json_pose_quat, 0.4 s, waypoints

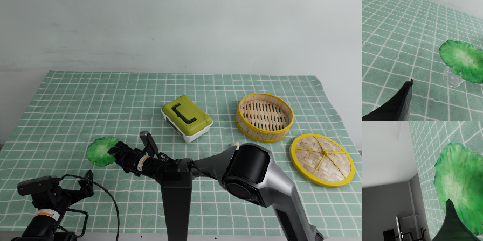R 278 214 90, 45 82 -35, -17 -30 -94, 35. L 171 307 130, 92 3 -39, 12 -97 22, 100. Camera -128 -4 739, 65 1 -76, 1 -100 1
{"right": {"position": [0.278, 0.214, 0.090], "rotation": [0.553, -0.796, 0.205, -0.138], "gripper": 0.035}, "left": {"position": [0.171, 0.307, 0.130], "rotation": [0.057, 0.826, 0.114, 0.549], "gripper": 0.100}}

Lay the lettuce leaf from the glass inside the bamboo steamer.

{"right": {"position": [0.279, 0.212, 0.106], "rotation": [0.551, -0.795, 0.208, -0.142], "gripper": 0.000}}
